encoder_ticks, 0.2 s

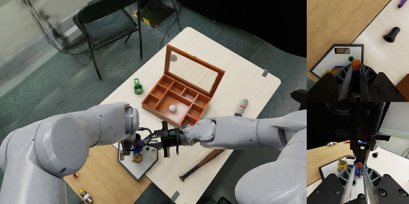R joints -70 -29 15 -87 38 -26 15, 335 -119 76, 44 80 -40, 89 -45 9, 16. L joints 177 110 -114 -67 106 -19 30, 371 -63 44, 1 1 -100, 90 -44 0, 18. Camera 91 -19 902, 41 -23 -88, -48 -88 0
1254,1721,2215,1053,2475,1753,2215,16,4063,3296,747,1286,3259,1835,2389,18

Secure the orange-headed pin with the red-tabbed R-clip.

1249,1716,2213,1068,2471,1735,2215,0,4063,3296,747,1286,3259,1835,2389,7
